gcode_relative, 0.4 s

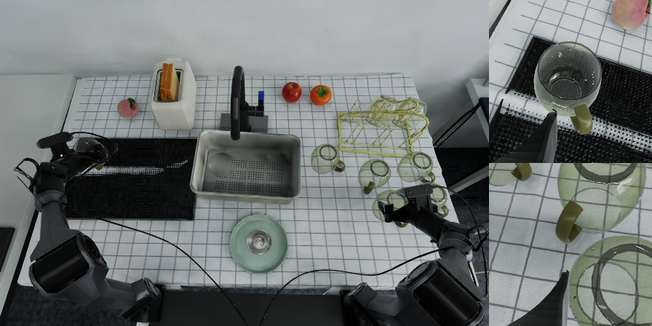R 282 -432 85, 61 14 -78, 20 -98 -2, 85. L 389 507 165, 65 13 -75, 32 -94 10, 100. Camera 9 -1 937, 42 3 -91, 3 -100 -2

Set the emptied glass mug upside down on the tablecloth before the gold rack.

T1 G91 G1 X0.8 Y-1.1 Z-4.9 A-0.2 B-0.2 C0.4 S44.6
T2 G91 G1 X5.3 Y13.4 Z-2.9 A2.4 B-0.7 C-0.1 S99.8
